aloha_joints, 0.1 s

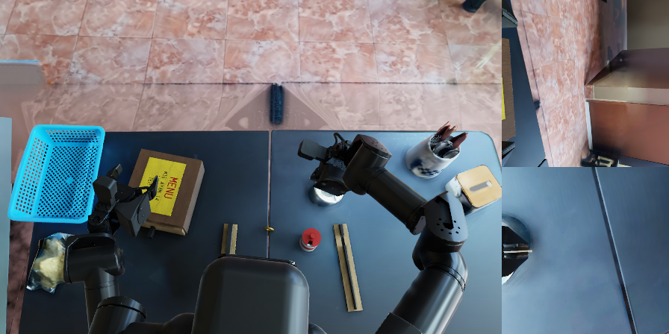R joints -67 -38 92 -75 -30 35 47, 527 -180 97, 6 32 -95, 98 -19 -1, 0. L joints 21 13 24 -128 11 37 -29, 458 341 227, 93 -22 -28, -23 -97 0, 105. Camera 40 -1 1257, 40 2 -92, 8 -100 1
[0.372, 0.219, 0.410, -2.227, 0.198, 0.638, -0.511, 1.00, -1.166, -0.664, 1.602, -1.309, -0.529, 0.614, 0.827, 0.00]

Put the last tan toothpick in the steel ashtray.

[0.372, 0.219, 0.410, -2.227, 0.198, 0.638, -0.511, 1.00, -1.153, -0.705, 1.613, -1.271, -0.511, 0.545, 0.848, 0.00]
